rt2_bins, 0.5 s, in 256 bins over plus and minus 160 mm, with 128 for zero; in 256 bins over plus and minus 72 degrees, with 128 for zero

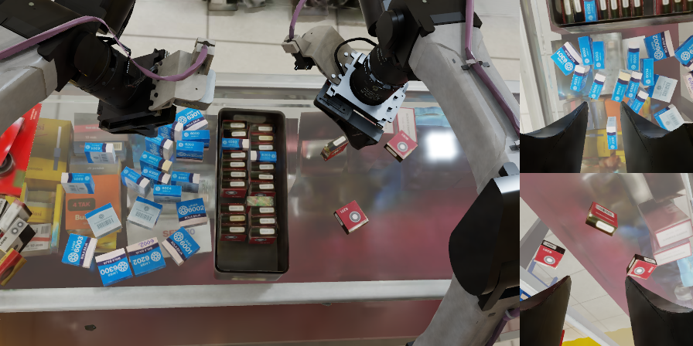R 359 -251 117, 6 15 -99, 85 -52 -3, 53. L 349 43 150, -2 -62 -79, -99 11 -7, 30. Camera -4 12 853, 36 -14 -92, -5 -99 13

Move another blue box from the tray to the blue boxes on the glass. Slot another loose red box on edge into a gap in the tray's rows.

0 144 75 106 111 142 104 67 126 32 124 122 127 131 166
